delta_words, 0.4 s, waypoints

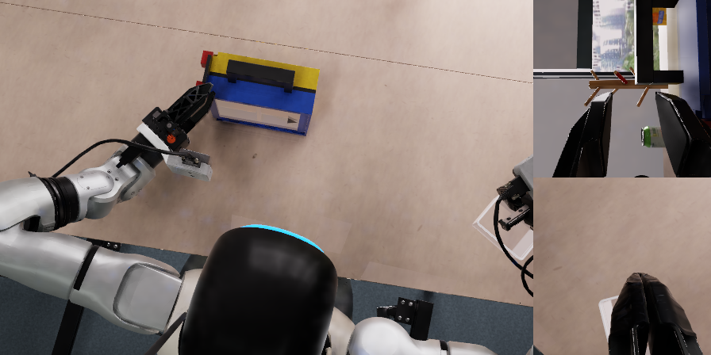R 349 812 129, -32 82 47, 84 2 54, 0. L -83 744 256, 70 1 71, 0 100 -1, 31. Camera 920, 0 98 18, 100 0 0

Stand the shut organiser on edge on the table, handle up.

R right 0 L left 2 down 3 tipaway 0 open 1
